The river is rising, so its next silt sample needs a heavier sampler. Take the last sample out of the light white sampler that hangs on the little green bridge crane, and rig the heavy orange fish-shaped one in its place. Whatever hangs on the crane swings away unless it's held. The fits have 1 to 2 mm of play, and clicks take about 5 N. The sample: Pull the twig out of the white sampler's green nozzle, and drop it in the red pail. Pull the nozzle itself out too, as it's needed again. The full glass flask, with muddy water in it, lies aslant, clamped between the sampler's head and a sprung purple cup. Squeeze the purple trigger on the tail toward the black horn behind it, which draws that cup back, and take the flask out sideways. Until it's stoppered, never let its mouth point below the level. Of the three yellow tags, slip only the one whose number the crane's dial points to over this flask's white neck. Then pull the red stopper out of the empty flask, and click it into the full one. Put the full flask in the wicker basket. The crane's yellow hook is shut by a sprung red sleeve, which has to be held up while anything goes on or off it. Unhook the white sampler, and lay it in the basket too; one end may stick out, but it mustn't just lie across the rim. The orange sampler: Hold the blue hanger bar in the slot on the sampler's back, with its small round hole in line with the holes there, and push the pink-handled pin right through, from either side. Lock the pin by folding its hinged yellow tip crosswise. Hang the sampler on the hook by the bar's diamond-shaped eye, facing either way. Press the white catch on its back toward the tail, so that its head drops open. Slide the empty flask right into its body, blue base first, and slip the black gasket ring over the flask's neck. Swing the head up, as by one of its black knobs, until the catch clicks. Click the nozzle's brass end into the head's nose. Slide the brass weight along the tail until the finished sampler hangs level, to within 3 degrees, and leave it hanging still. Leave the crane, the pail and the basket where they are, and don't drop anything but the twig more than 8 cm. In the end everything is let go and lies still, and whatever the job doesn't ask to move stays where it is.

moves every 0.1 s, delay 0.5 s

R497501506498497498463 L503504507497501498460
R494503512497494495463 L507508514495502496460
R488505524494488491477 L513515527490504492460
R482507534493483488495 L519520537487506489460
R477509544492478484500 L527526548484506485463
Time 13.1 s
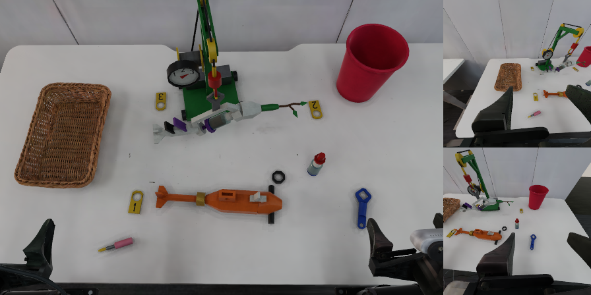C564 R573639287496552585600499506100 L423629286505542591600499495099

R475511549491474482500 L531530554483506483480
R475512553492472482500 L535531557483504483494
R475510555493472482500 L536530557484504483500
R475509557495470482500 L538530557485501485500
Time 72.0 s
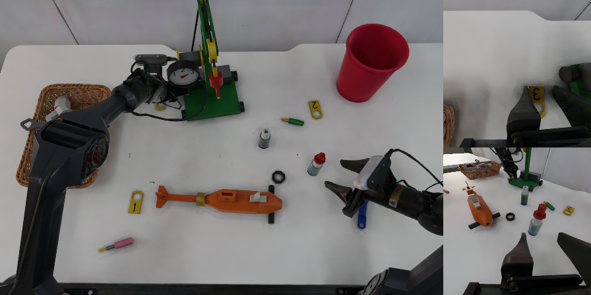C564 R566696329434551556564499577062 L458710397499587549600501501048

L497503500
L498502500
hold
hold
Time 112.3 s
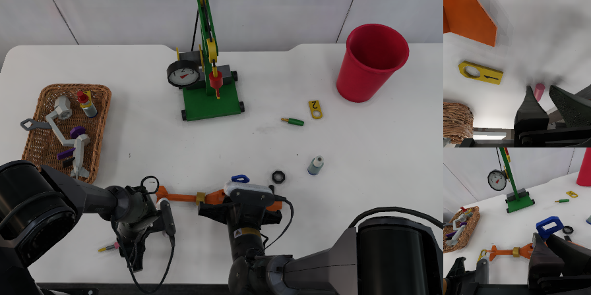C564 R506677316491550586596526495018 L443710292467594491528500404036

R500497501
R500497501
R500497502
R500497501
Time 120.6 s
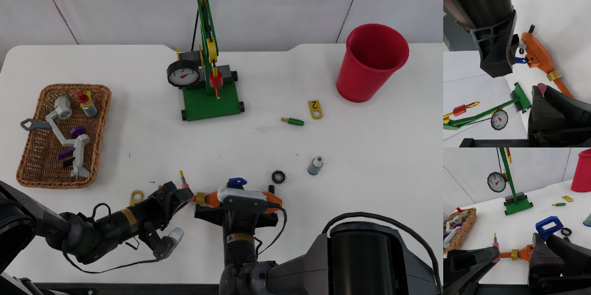C564 R506678316495545589597523494017 L482684313570550551459586471014

R498503500
R499504500
R499507500
R498510500
R498509500
R497509500
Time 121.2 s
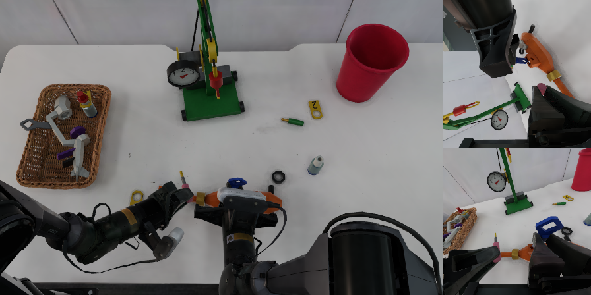C564 R506678316495546589597523493017 L482684313570550551459586471014

R496509500
R496509500
R496510501
R496510501
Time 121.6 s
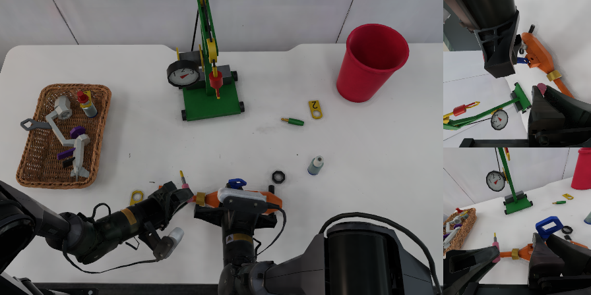C564 R506680316496546589597524492017 L482684313570550551459586471014

R496509501
R496509500
R496509500
R497508500
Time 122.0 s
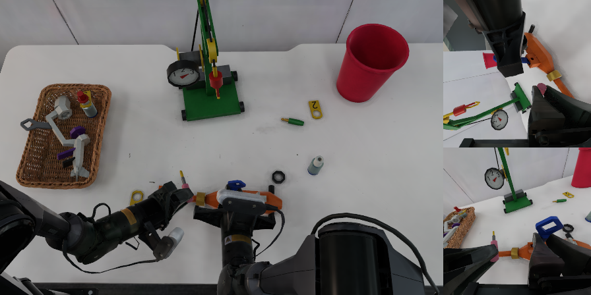C564 R505682316496546589597524492017 L482684313570550551459586471014

R498505500
R498504500
R498503500
R498503500
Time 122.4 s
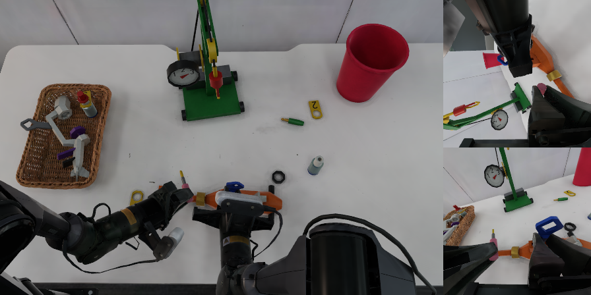C564 R504684316496546589597524492017 L482684313570550551459586471014

R498503500
R499503500
hold
hold
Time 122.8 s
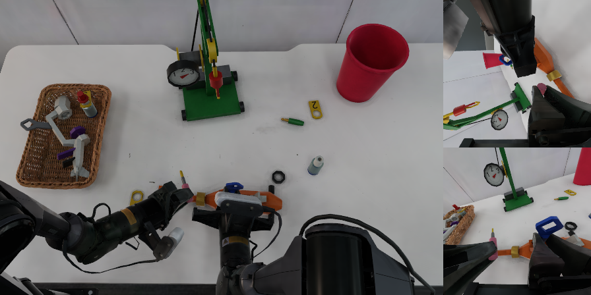C564 R504685316496546589597524492017 L482684313570550551459586471014

hold
hold
R500500500500500500540
R500500500500500500540
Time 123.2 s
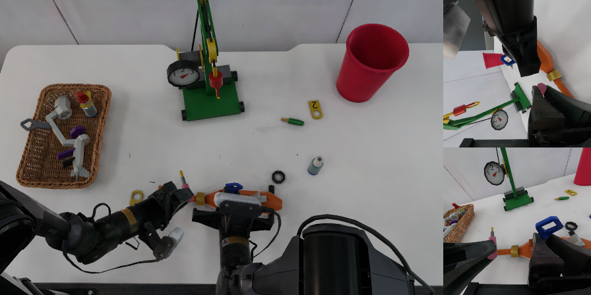C564 R504685316495546589597523493017 L482684313570550551459586471014

R500500500500500500536
R500500500500500500517
hold
hold
hold
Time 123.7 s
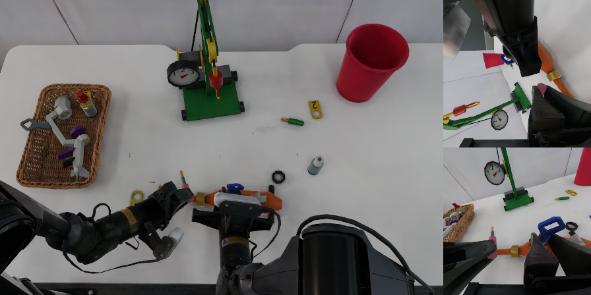C564 R504686316495546589597523493025 L482684313570550551459586471014

hold
R501496492 L503501495501503502490
R501492483 L506503490502505503490
R506480479498496499500 L512505480504510506490
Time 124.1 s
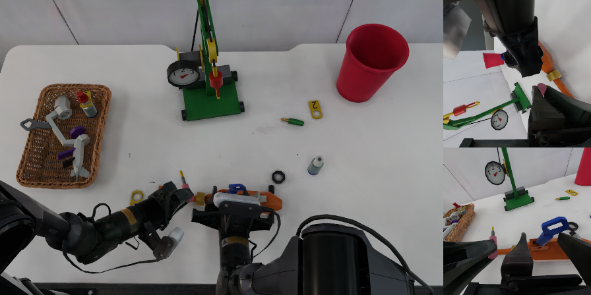C564 R504686316495546589597523494062 L482684313570550551459586471014

R511468479497491498500 L515508473505514508490
R517454496500481497500 L518511465506518510490
R519447511502474496500 L519514460507520512490
R513464517507468495500 L518514461507519512490
R507485516511465495500 L516513466507517511490
R501504508511463495500 L512510476505512509490
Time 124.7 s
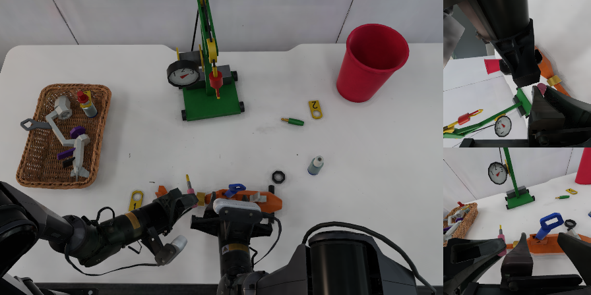C564 R504682311492547588597524496062 L486684308573550546454586479014

R497511501508462496500 L508508482504509507490
R494510496506462496500 L503506491502504505490
R493509493505461495500 L499505496501501503490
R494511491504461493500 L498504500
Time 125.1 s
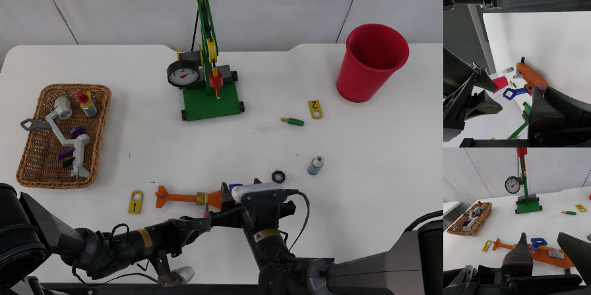C564 R509668315470545584595520523062 L493687295577555533442582498014

R495513490503461491500 L498503501
R501516491503461491500 L498502500
R506516494503462492500 L498502500
R511515494503465494500 L498502500
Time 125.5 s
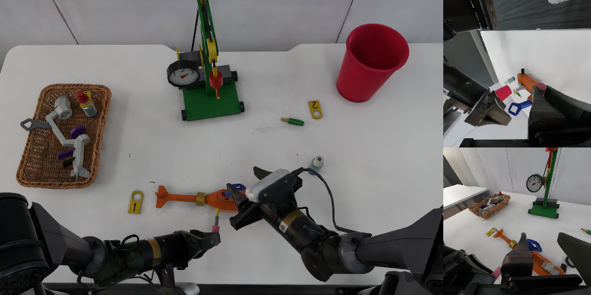C564 R510671318441540570579512560062 L496689290577558528438578508014

R513512492503467497500 L498502500
R511507493502475499500 L498501500
R509504494501481500500
R504501495501490501500
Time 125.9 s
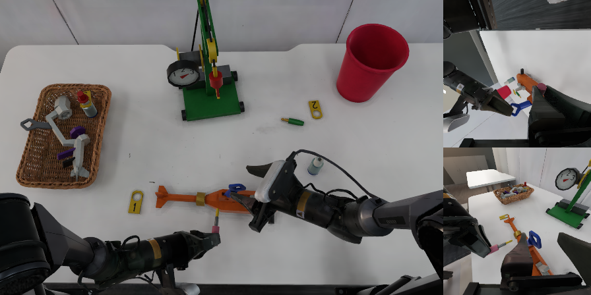C564 R510675317421544541547503588062 L496689290576558528438578508014

R501498497500495502500
R499497498
R498496500
R498496500
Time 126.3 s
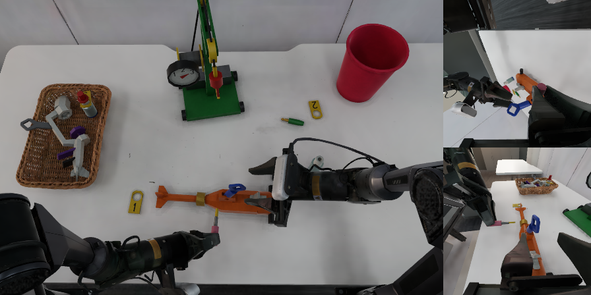C564 R514680316414548514515498599062 L496689290576559528437577508014

R499496500
R499497500
hold
hold
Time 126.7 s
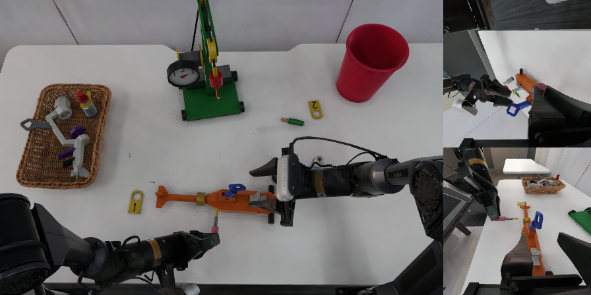C564 R515681315413549509509498600062 L496689290576559528437577508014

hold
hold
R494503500500500501476
R487506500500500503476
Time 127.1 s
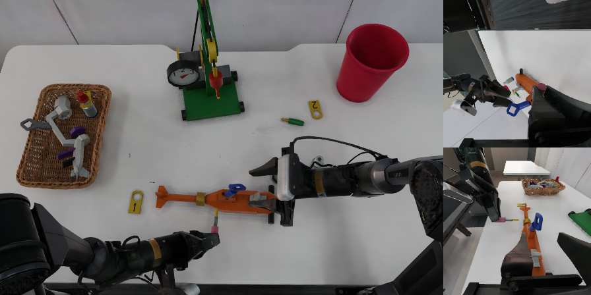C564 R515680315412547509509498600062 L496689290576559528437577508014

R482508500500500503488
R478508501501500504500
R479507502
R481506502
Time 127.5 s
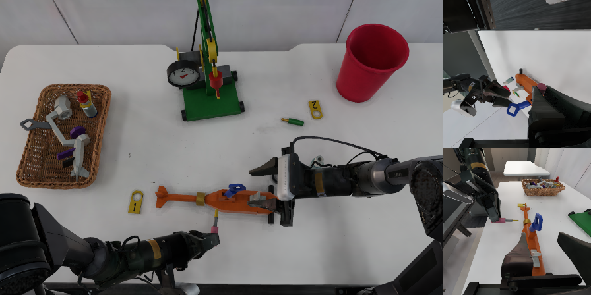C564 R515680315412547508509498600056 L496690289576559528437577508014

R483505503
R485505502
R490503502
R494502501
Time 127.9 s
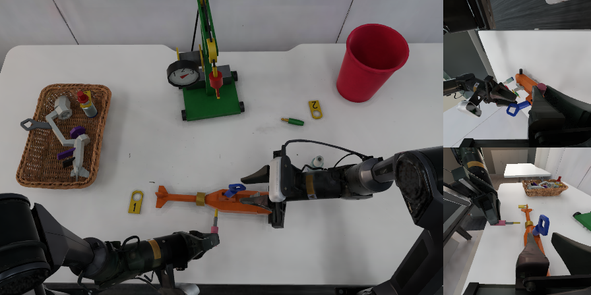C564 R510683315411545507509501600039 L495690289576559528437577508014

R497501501
hold
hold
hold
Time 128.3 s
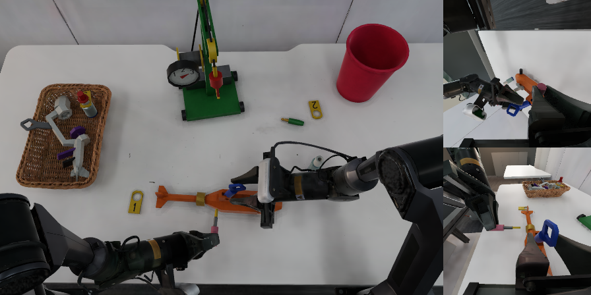C564 R505685315410543508509501600039 L496689289576559528437577508014

hold
hold
hold
hold
R501501500500500500461
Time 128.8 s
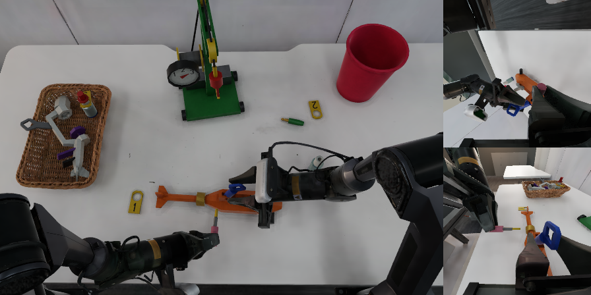C564 R504685315410543508509500600039 L496689289576559528437577508014

R501501500500500500461
R501501500500500500477
R501500500500500500485
R501500500500500500485
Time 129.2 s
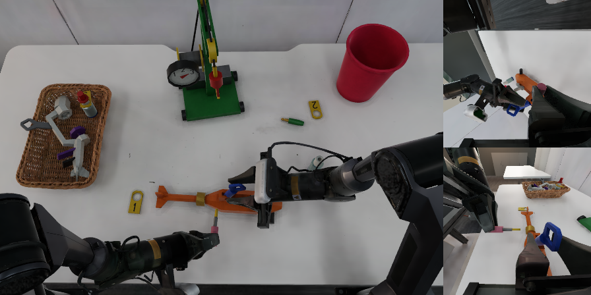C564 R504685315410543508509500600039 L496689289576559528437577508014

R501500500499500500485
hold
hold
R499499500499500496490 L506505503
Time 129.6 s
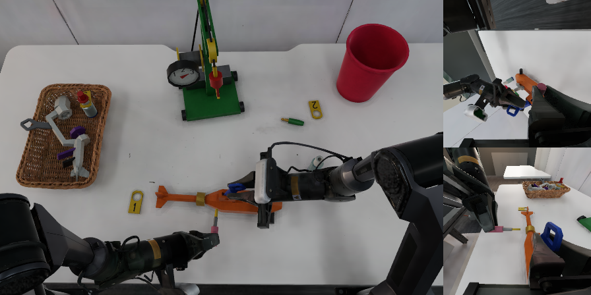C564 R504685315410543508509499600016 L496689289576559528437577508014

R498497500499500492490 L511510507499499501490
R497495501499501487490 L515512510
R497493500499500483490 L517512512
R497492500499500485490 L513510512
R498493501499501487490 L509507513
R499495500499500493490 L505504509
R499496501500501497490 L503504505
R499496500 L502503502
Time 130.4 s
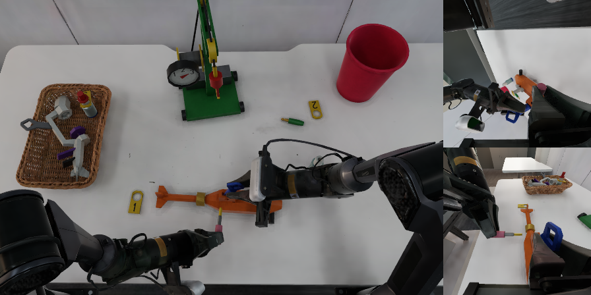C564 R503685316415551508509500600016 L498692291575560528436577507014

R499496500 L502503501
R499496500 L502503501
R499496501 L502502502
R499497500 L502502501
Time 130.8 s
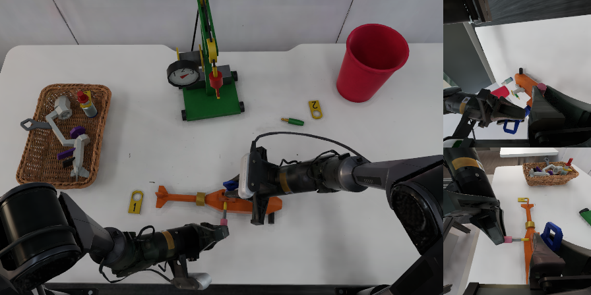C564 R503684316422562507509500600016 L501693294575560529436577507014

R500498500
hold
hold
hold
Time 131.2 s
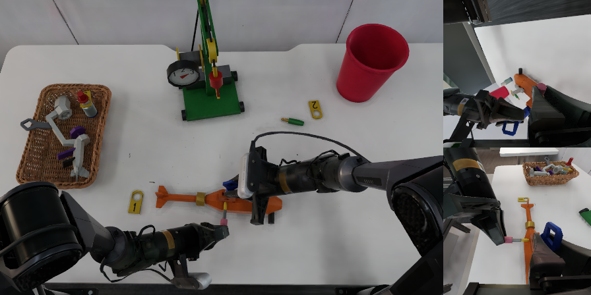C564 R502684316422563507509500600016 L501694295575560528436577507014

hold
R500501500 L501500503501499500490
R499502500 L503501505502498500490
R499502500 L503500507
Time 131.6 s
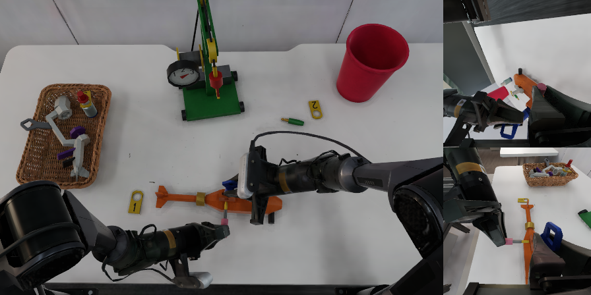C564 R502683316422562508509499600016 L501694295575560528436576506014

L502500508
L501499508
R500502500 L500500508
L500500507
L500500507
L500501507
L500501506
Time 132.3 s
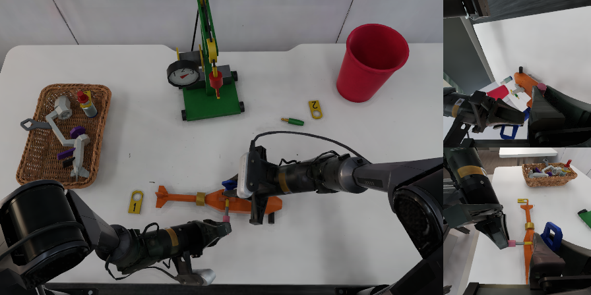C564 R502683316422562508510500599016 L502695297574560530436577506014

L500500506
L500500507
L500500506
L500500507
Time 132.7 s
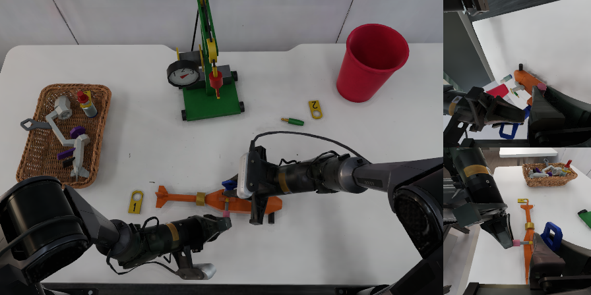C564 R502683316422562508510499600016 L502695300574560531436577506014

L501500508
L501500507
L500500507
L500500507
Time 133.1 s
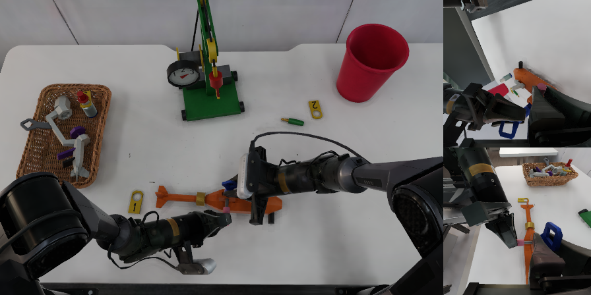C564 R502683316422562508510500600016 L502695302574560530436576507014

L500500506
L500500506
L500500506
L500500505
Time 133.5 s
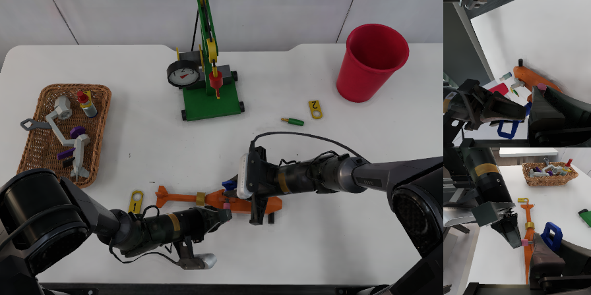C564 R502683316422562508510500600016 L502695304574560530436576506014

L500500503
L500500502
L500500500
hold
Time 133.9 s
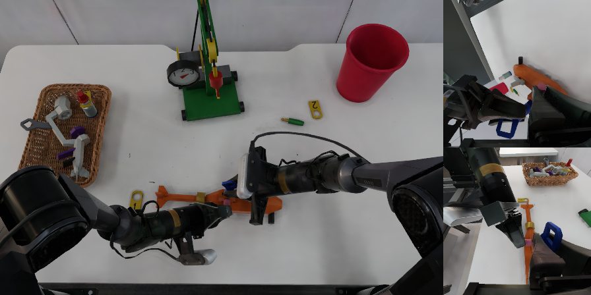C564 R502683316422562508510500600016 L503695306574560530436577507014

hold
hold
hold
R500500500500500500540
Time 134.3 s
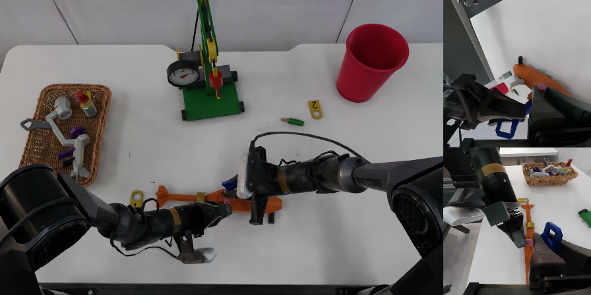C564 R502683316422562508510500600016 L503695307574560530436576507014

R500500500500500500540
R500500500500500500540
R500500500500500500540
R500500500500500500538
R500500500500500500523
R500500500500500500507
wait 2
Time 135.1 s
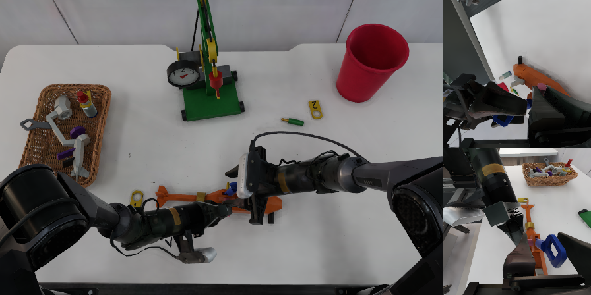C564 R502683316422562508510499600067 L503695307574560530436576507014

hold
R507495499
R513490498
R513498491500499497500
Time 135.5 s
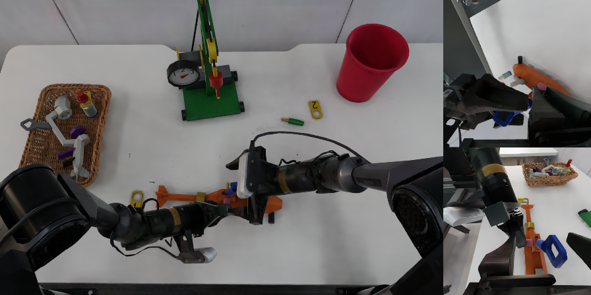C564 R502683316422562508510499600097 L503695307574560530436576507014

R511507483499498495500
R505518480498498493500
R500525480499498492500
R494524486500499494500
R492522491500500496500
R495514495
R499508496
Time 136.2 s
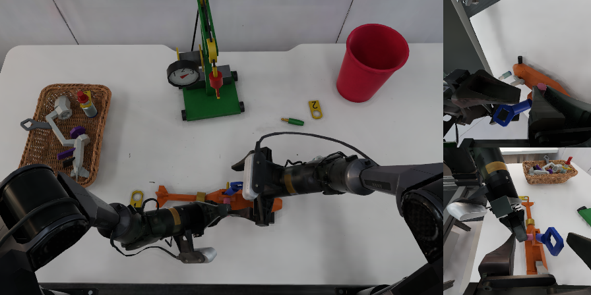C564 R505683314424565507510500600097 L503695307574560530436576507014

R501504497
R502504496
R502504496
R502503496
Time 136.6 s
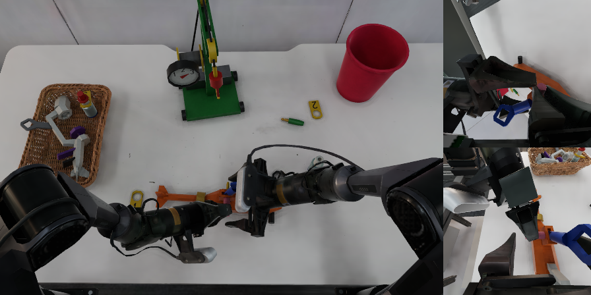C564 R503690310428569507508499600097 L503695307574560530436576507014

R501502496
R501502497
hold
hold
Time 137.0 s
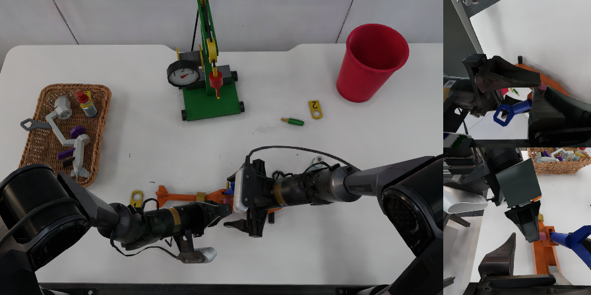C564 R503691311428569507509499600097 L503695307574560530436576507014

hold
hold
R498502501
R496504501498500500500
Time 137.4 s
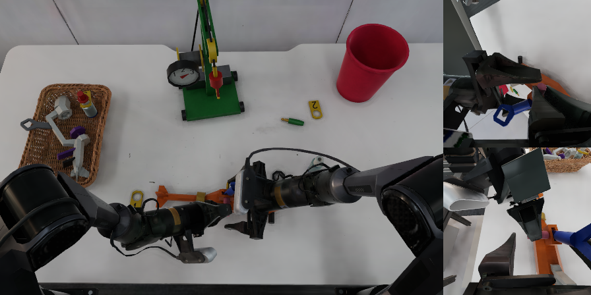C564 R503691309428570506508499600097 L503695307574560530436576507014

R494506501
R493505503
R492504503
R491505502
R491504499
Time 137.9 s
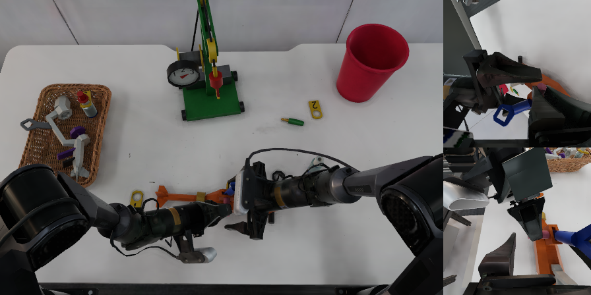C564 R503692309429570506508500600097 L503695307574560530436576507014

R492504496
R493502494
R495501493
R497500494
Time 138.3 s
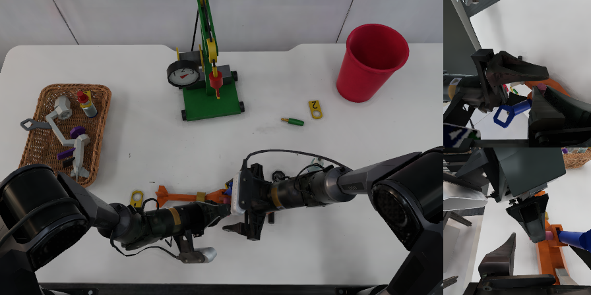C564 R502694309429570505509502600097 L503695307574560530436576507014

R498500495
R498500496
R498500496
R498499496
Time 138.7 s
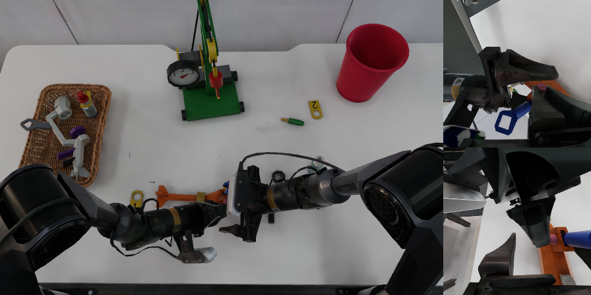C564 R500696309429570506510501600097 L503695307574560530436576507014

R498499496
R498500496
R498499497
R498499497
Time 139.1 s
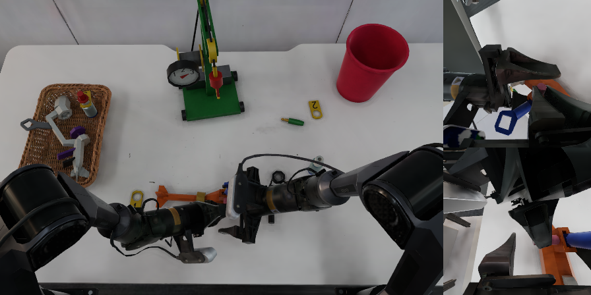C564 R500696308429570506510501600097 L503695307574560530436576507014

R498499497
R498499498
R498499498
R499499499
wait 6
R504494501501499501500 L500499500500500500540
R509489504502499501500 L500499500500500500540
R518479507 L500500500500500500539
R527470513502503500500 L500500500500500500519
R527458527504510505500 L493494497500500500505
R524451537505516510500 L487489494
R517442549507522515500 L483479492496498496500
R512436556509526518500 L483472491492496493500
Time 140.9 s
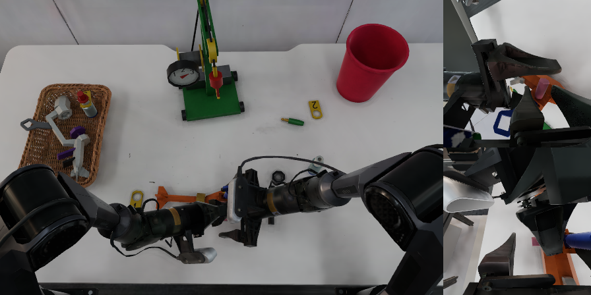C564 R500695306428569503505501600097 L503695307574560530436576507043

R508433561509528519500 L487464492485493487500
R505430566510529520500 L491460493480491483500
R503431569509528520500 L494460496476490481500
R503432570508526520500 L496461498473490481500
